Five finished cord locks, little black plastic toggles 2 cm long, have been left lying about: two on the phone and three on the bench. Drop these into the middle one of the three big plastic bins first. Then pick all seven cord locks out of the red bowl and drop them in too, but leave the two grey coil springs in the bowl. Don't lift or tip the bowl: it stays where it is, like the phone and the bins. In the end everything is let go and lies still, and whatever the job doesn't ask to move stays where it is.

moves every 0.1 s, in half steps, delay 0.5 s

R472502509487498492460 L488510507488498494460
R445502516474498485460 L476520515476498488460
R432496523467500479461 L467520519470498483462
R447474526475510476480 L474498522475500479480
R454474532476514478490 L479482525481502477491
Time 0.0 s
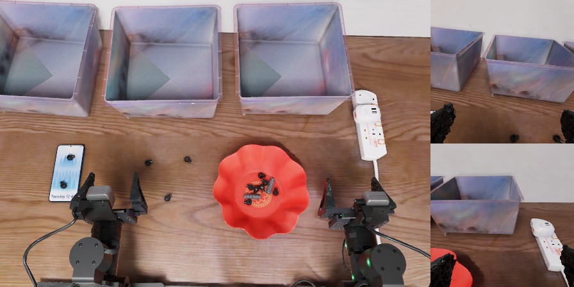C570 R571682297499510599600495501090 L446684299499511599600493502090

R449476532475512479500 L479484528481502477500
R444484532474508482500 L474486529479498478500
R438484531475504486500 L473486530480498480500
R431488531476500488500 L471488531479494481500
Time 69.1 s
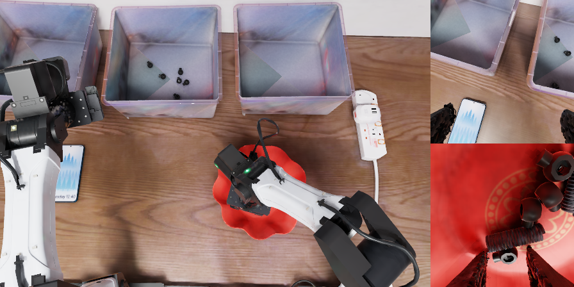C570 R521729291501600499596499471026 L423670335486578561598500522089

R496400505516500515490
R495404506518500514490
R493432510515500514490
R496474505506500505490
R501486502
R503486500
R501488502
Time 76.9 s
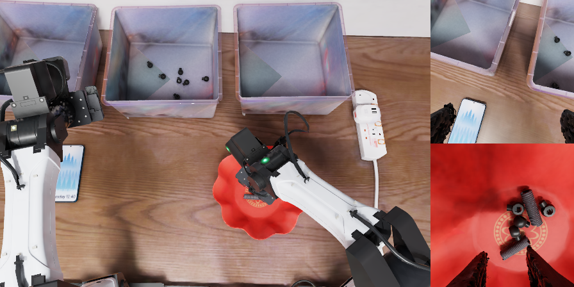C570 R527717302503599515576508435032 L423670335486578561598500522089

R510496490505504496500
R512496489505504496500
R512496489505502496500
R508496491
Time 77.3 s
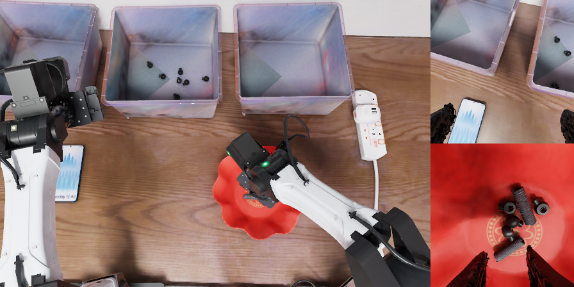C570 R527718300504599514574507433032 L423670335486578561598500522089

R505498496
hold
hold
hold
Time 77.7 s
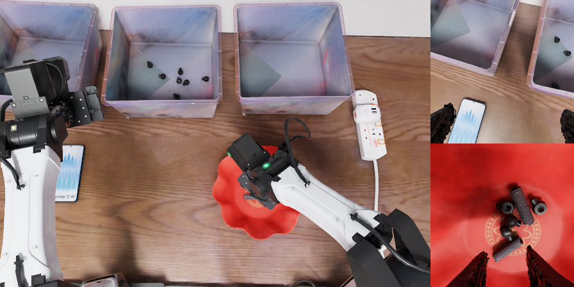C570 R528718299504599515573507432032 L423670335486578561598500522089

hold
hold
R493512500496500501500
R487524500494500502500
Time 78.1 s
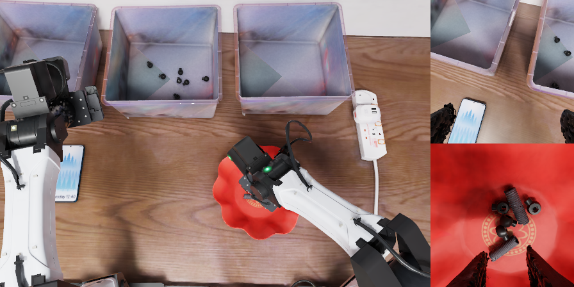C570 R529718299505599516573507432032 L423670335486578561598500522089

R489522498494500502500
R494522495493500500500
R495518494493500500500
R497518492493500500500
R497518492492500499500
R498518491492500499500
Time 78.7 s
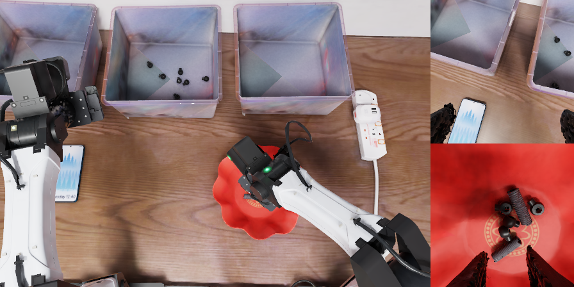C570 R528718299505598518573509432032 L423670335486578561598500522089

R498526494492500499500
R498532497492500499500
R498540497490500497500
R500542497489500496500
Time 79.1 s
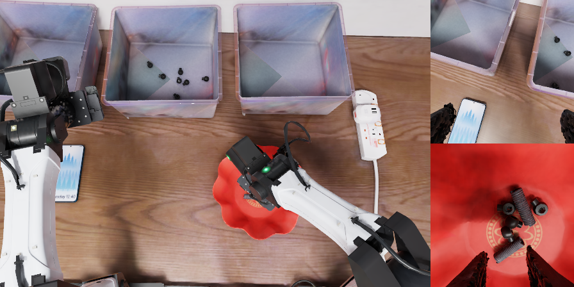C570 R528718300504598518573509432032 L423670335486578561598500522089

R502534499492500496500
R500524503
R498512504
R500506503
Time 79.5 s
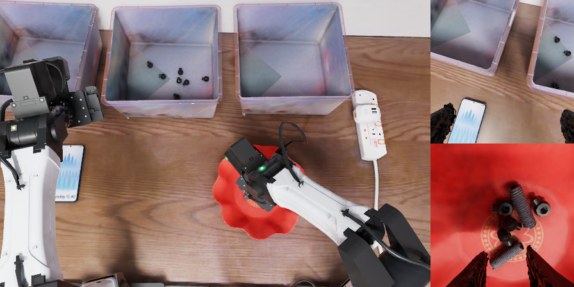C570 R527723299505599514573505432032 L423670335486578561598500522089

hold
hold
hold
hold
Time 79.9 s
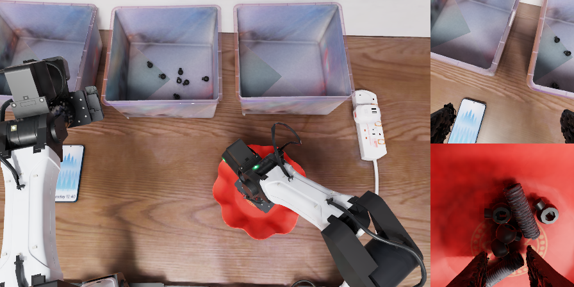C570 R528728298508599510573501432032 L423670335486578561598500522089

R504500505
R508500507
R507500510
R508498511
R508498511
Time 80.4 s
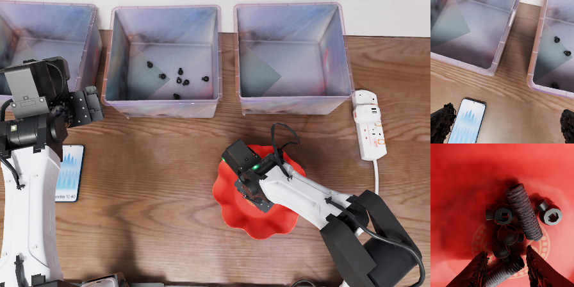C570 R527729298508599510573501432032 L423670335486578561598500522089

R504498509
R503498508
R503498508
R502496506
R499496506
R498496504500500500468
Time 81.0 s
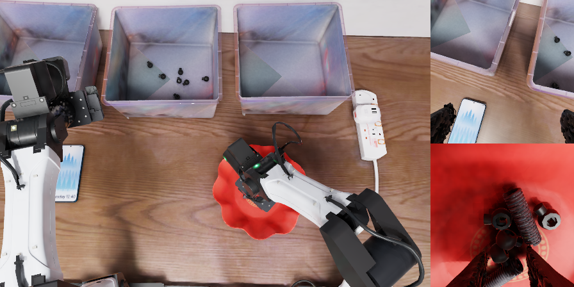C570 R528729299508599509573501431032 L423670335486578561598500522089

R498498504500500500468
R496498505500500500489
R496496505500500500490
R498496504500502500490
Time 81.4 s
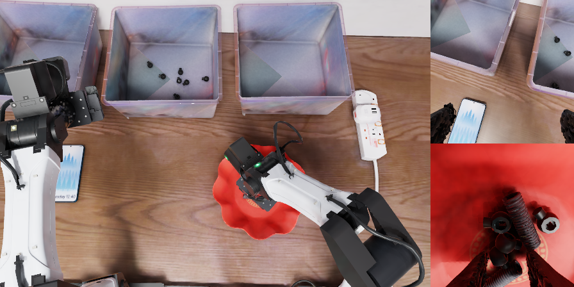C570 R529729299508599509573500432032 L423670335486578561598500522089

R498498501500502500490
R500450500509500506490
R500402500518500511490
R496406505520500513490
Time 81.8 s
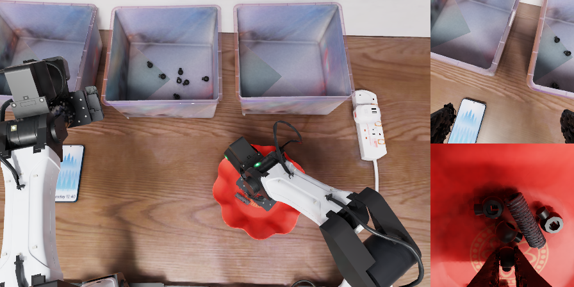C570 R529729299508599509573500432011 L423670335486578561598500522089

R493436510516500511490
R498480501505500504490
R503494498
R502494499
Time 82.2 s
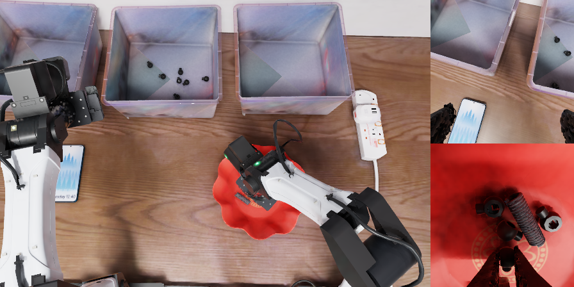C570 R529727299508599509573501432011 L423670335486578561598500522089

R503494498
R503494498
R502494499
R502494499
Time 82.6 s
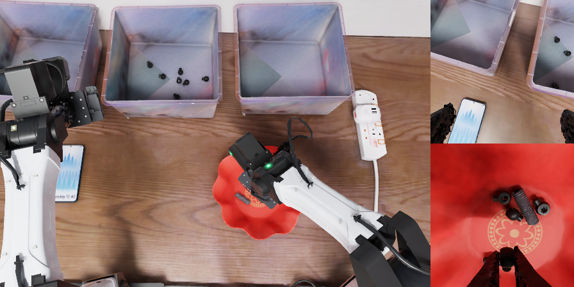C570 R528717300502599516573509432010 L423670335486578561598500522089

R502496496
R502500496
R502502496
R504504495
R504504495
R485478523504486499490
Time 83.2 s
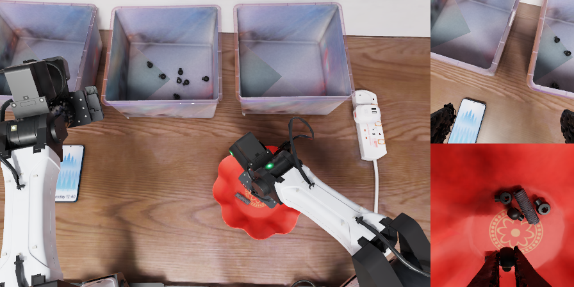C570 R528717300502599517573510432010 L423670335486578561598500522089

R466450555511472502490
R444424586518460504490
R436418602521454505490
R440428594520450500490
R442434590519450499490
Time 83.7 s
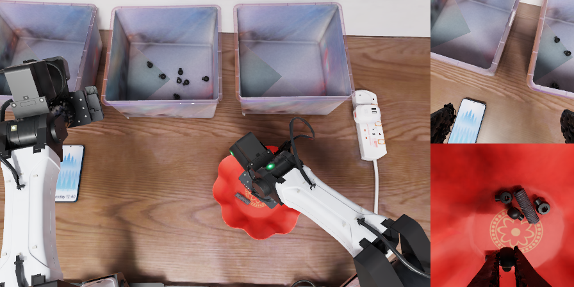C570 R528716300502599517573510433010 L423670335486578561598500522089

R443434587520448497490
R444436586520450497490
R446444582522450496490
R445450580522450496490
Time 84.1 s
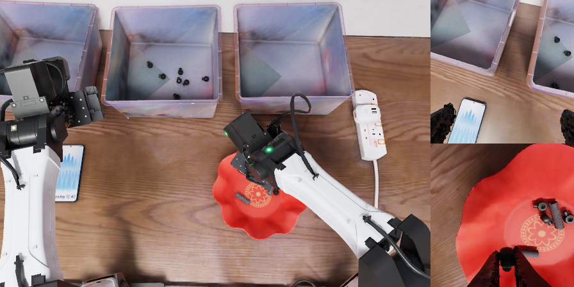C570 R521704311496597525583517448010 L423670335486578561598500522089

R446460575521452495490
R449466572522452493490
R449476572522454493490
R447480576524454492490
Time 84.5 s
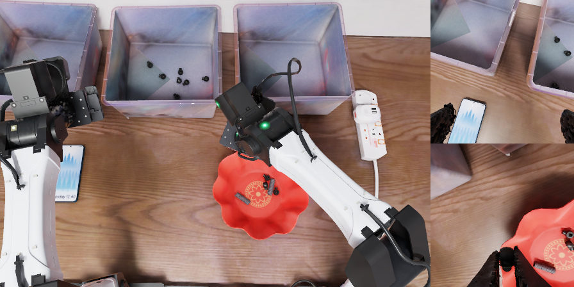C570 R513692325489593535593522471010 L423670335486578561598500522089

R442488580527454493490
R442494580530454493490
R442502580530454493490
R444506579528456491490
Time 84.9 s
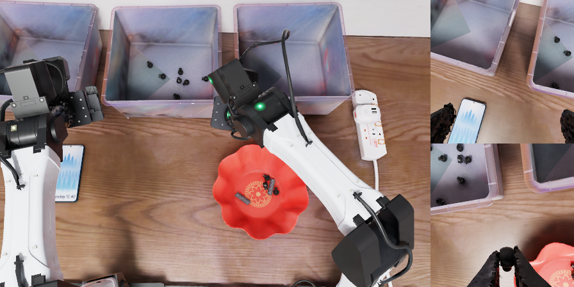C570 R506685334483589542597522493010 L423670335486578561598500522089

R443510577530458490490
R441514576531458492490
R443516574531460492490
R445518573530462490490
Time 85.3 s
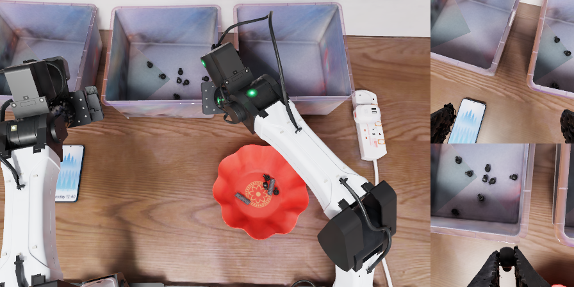C570 R498681347475583550597517519010 L423670335486578561598500522089

R459514552521472495522
R473510530512482496522
R483502517507488500517
R483498517507492502500
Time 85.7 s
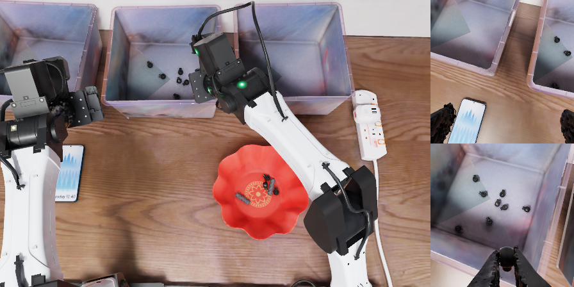C570 R491682359468575558591509540010 L423670335486578561598500522089

R485500516504496505500
R485502513
R508490487498498497500
R530474460493500490500
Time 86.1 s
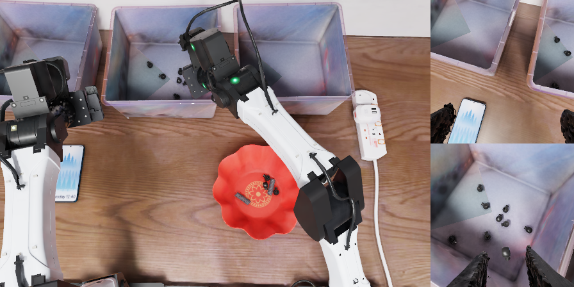C570 R486684365464572560586500551031 L423670335486578561598500522089

R545466440492502486500
R553444431498504487500
R559442424500504487500
R560458423501504484500
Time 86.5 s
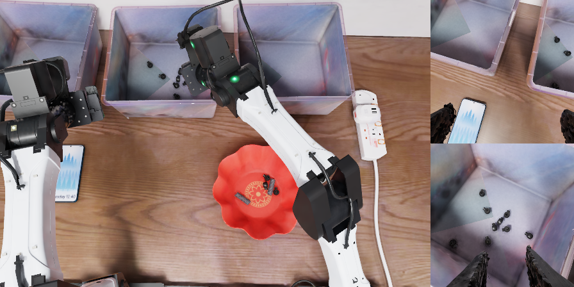C570 R485683366462570560585500553031 L423670335486578561598500522089

R562488422497506482500
R562508422496506481500
R559520422496506481500
R556522421496504481500
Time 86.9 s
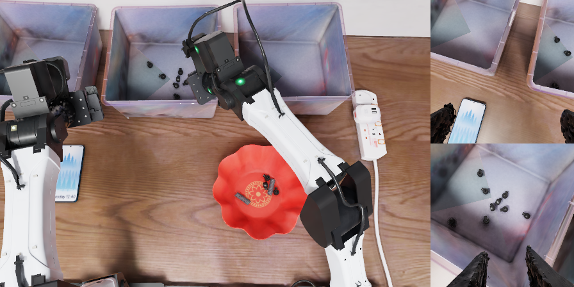C570 R490684359466576555584499554031 L423670335486578561598500522089

R550524423498502484500
R547526428499502486500
R545532430499504486500
R546536431499504486500
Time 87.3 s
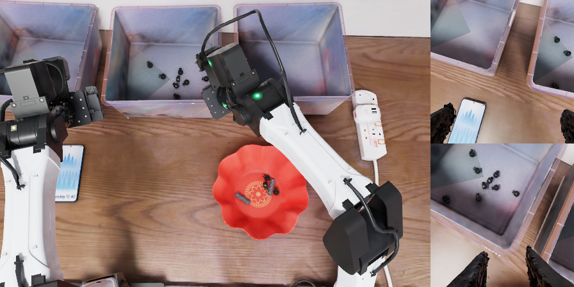C570 R501682347474580553585493552031 L423670335486578561598500522089

R545540432499504486500
R546542434499504486500
R545546437499504486500
R546548438498504487500
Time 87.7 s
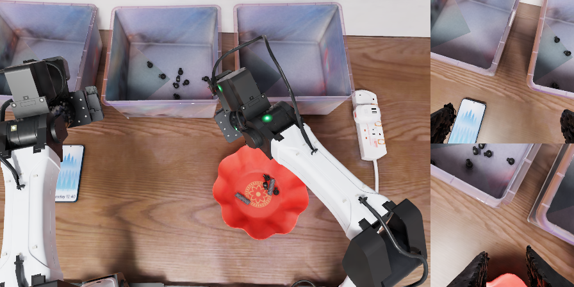C570 R509688336481584550585489551031 L423670335486578561598500522089

R545550440498506487500
R546552441498506487500
R531532457501504492500
R530528460501506492500
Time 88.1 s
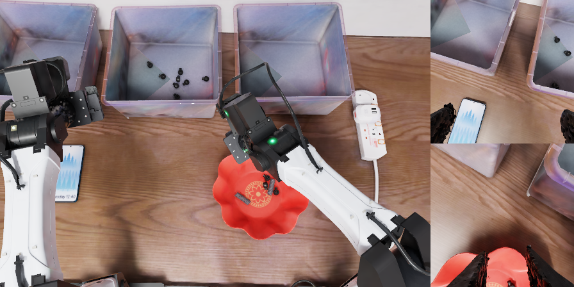C570 R515697326487587548585485551031 L423670335486578561598500522089

R528524464502506493500
R530528460501506492500
R525520469501504494500
R520514473501504494500
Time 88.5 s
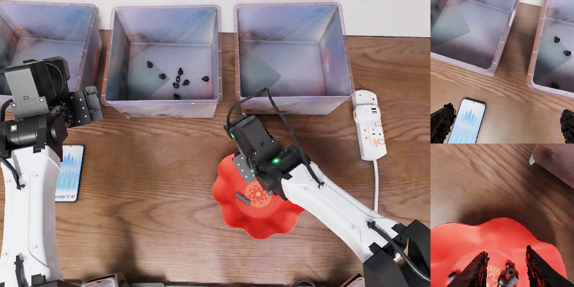C570 R522706318493589544584481551031 L423670335486578561598500522089

R519512476504504495500
R519514476504504495500
R519512476502504496500
R518510477502504496500
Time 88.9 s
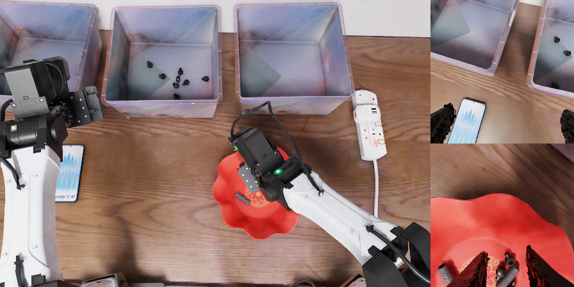C570 R525712314496590543583479551031 L423670335486578561598500522089

R516508478502504496500
R516508478502504496500
R516508478502504496500
R514504482503504498500
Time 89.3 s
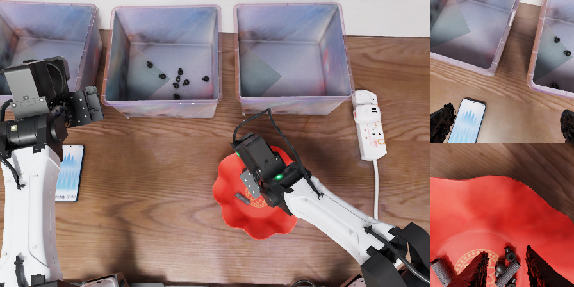C570 R527714312498590543583478551031 L423670335486578561598500522089

R511500484505504496500
R508496487506504498500
R508496487504504499500
R509496488504504499500
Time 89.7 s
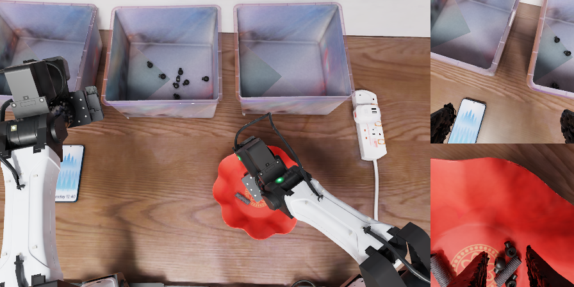C570 R528717310499591541583478551031 L423670335486578561598500522089

R509496488503504498500
R506496491
R504498495
R505502496
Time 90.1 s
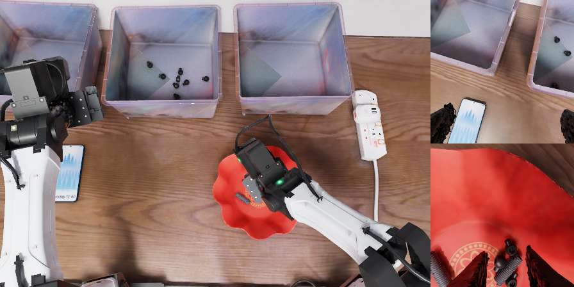C570 R529718309500591541583477551031 L423670335486578561598500522089

R503502498
hold
hold
hold
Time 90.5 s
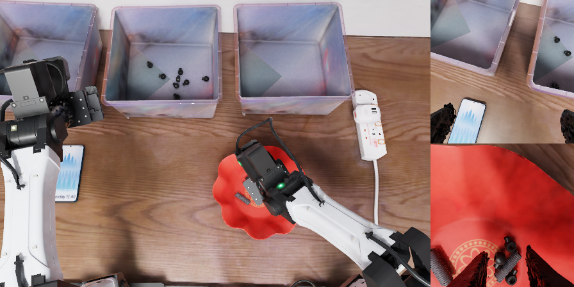C570 R530717308500590543583476550031 L423670335486578561598500522089

R506512501495496514500
R511524504492494526500
R507520502492492523500
R499510498492490516500
R489502498496490511500
R491498502499492508500
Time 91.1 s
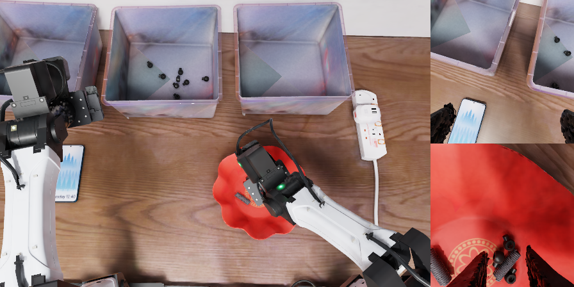C570 R530717308501590543584476549031 L423670335486578561598500522089

R494498502499494506500
R495498504501496504500
R499510506497498502500
R501524504
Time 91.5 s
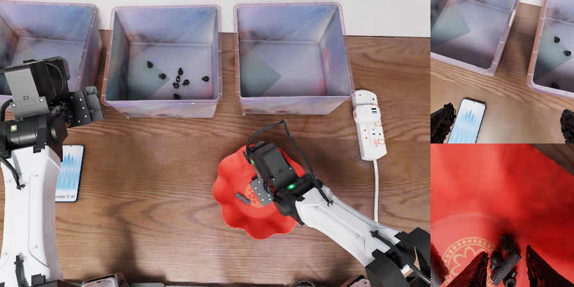C570 R532720308494591541585483549031 L423670335486578561598500522089

R505540504492500496500
R506554498488500494500
R508552494487500492500
R506540498491500494500
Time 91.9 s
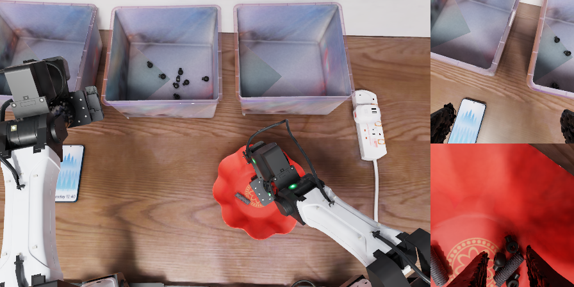C570 R531720308491591540585486551031 L423670335486578561598500522089

R504526499492500496500
R504520499
R502514499
R500512500
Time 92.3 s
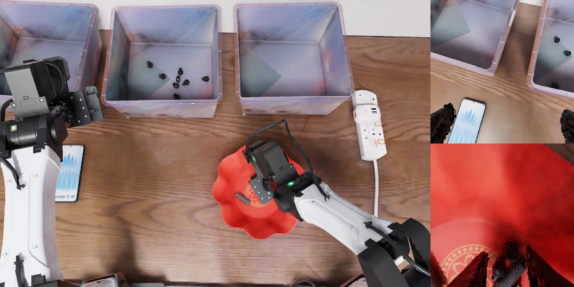C570 R531724309491592539585487552031 L423670335486578561598500522089

R500512500
R502512499
R501508502
R498502504
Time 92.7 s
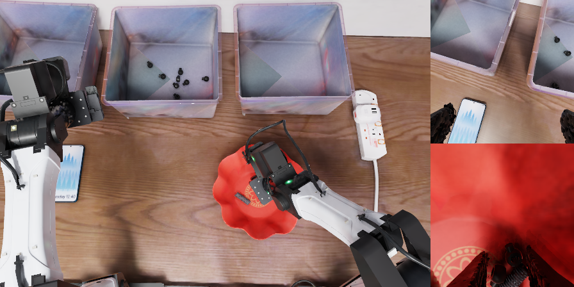C570 R532726309491593537584487552031 L423670335486578561598500522089

R498498504500500500468
R498498504501500502468
R498498504501500502486
R498498504501500502485
R498498504503500500485
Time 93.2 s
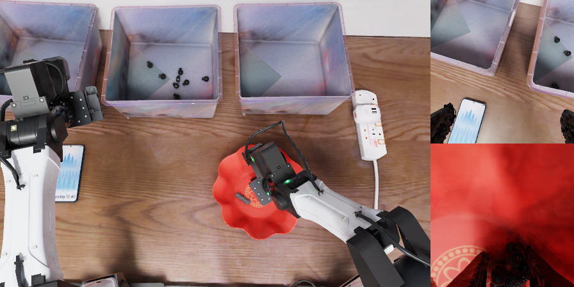C570 R532728308492593535584487552031 L423670335486578561598500522089

R493450500511500504490
R488400497520498510490
R487404500520500510490
R486434508519500509490
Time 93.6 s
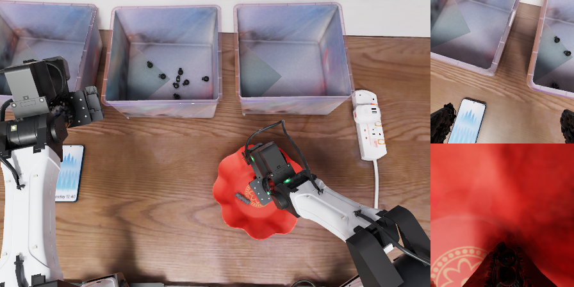C570 R532728308492593535584488552015 L423670335486578561598500522089

R492480499507500502490
R498494494
R498494494
R498494494
R498494494
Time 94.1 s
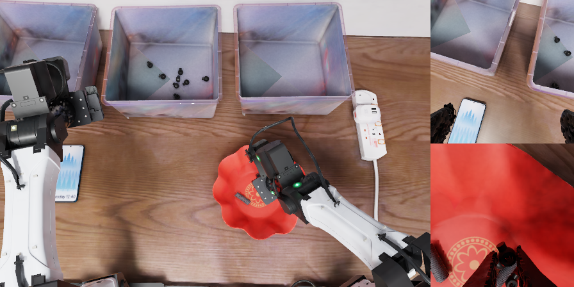C570 R532718309488591541585487552015 L423670335486578561598500522089

R502496496
R503498498
R505502496
R504504495
R504504495
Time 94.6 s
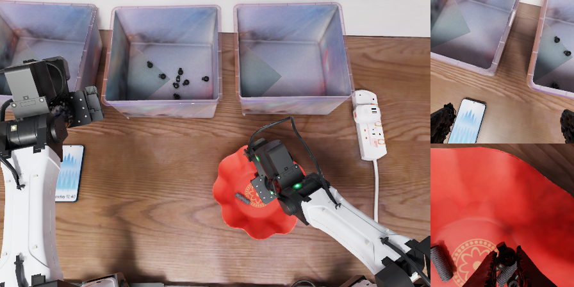C570 R531716309487590542584487552015 L423670335486578561598500522089

R502506496
R502506496
R500504497
hold
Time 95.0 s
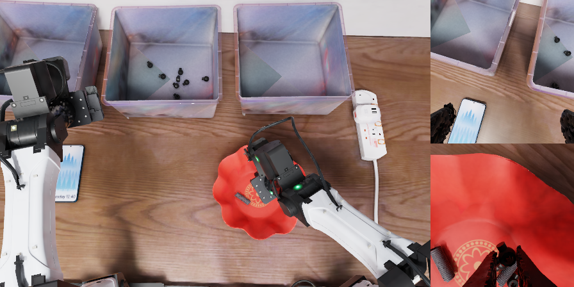C570 R531715309488589543585487552015 L423670335486578561598500522089

hold
hold
R475470531502500503490
R452440560504500509490
